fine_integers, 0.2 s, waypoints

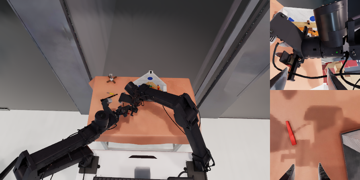R 328 58 70, 17 18 -97, 95 -28 11, 31. L 237 99 210, 74 -59 -31, -10 -55 83, 59. Camera -172 36 991, 57 2 -82, 3 -100 0
32814,5800,7025,-24502,-18521,-3795,3094,23678,9899,21002,19671,3817,9418,5855

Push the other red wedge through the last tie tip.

31883,7497,5883,-22948,-19405,-3321,3156,23673,9898,20988,19673,3813,9419,5946
